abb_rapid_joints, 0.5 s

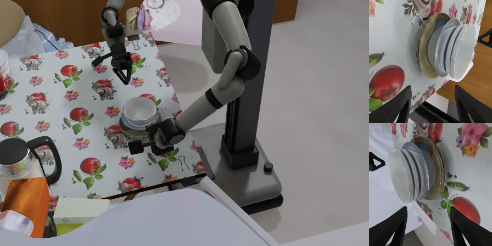R joints -46 44 -74 -94 117 38 -3, 389 5 104, -4 81 -59, 4 -59 -81, 49. L joints -31 78 -52 -90 90 52 -45, 364 287 103, 10 -80 -59, 6 -59 81, 49. Torso joints 603. Base. Camera 636 1497 1511, -20 -64 -74, -95 30 0
T_ROB_R: MoveAbsJ [-45.9,44.2,-73.7,-94.3,117.1,37.8,-2.8], vmax, fine, tool0;
T_ROB_R: g_MoveTo 48.5;
T_ROB_L: MoveAbsJ [-31.3,78.4,-52.0,-89.9,89.6,52.0,-45.5], vmax, fine, tool0;
T_ROB_L: g_MoveTo 49.1;
Set_torso [603.5];
Set_base [0.0,0.0,0.0];

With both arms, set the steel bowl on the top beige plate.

Stop;
